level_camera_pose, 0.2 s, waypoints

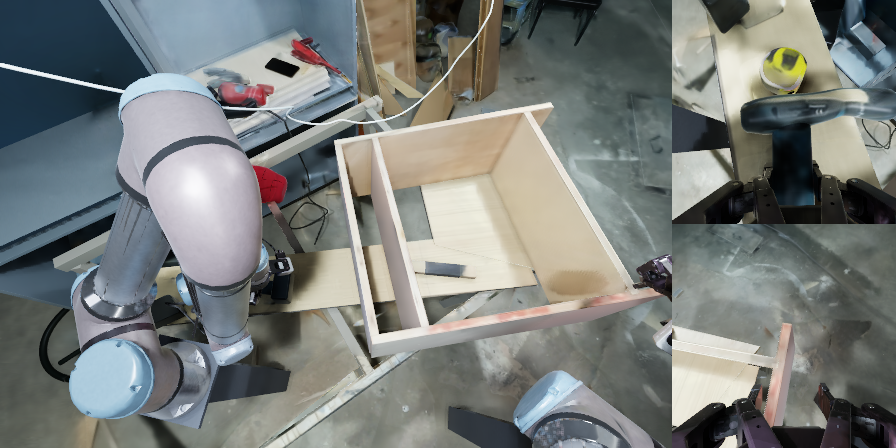R 517 620 124, 22 96 15, 32 7 -94, 64. L -303 943 255, -21 98 3, 16 0 99, 43. Camera 966, -7 90 43, 100 8 0
R629655281522596515532507406064 L424736314479598503516500599043

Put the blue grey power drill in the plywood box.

R629655281522596515532507406063 L424735314479598503516500599003
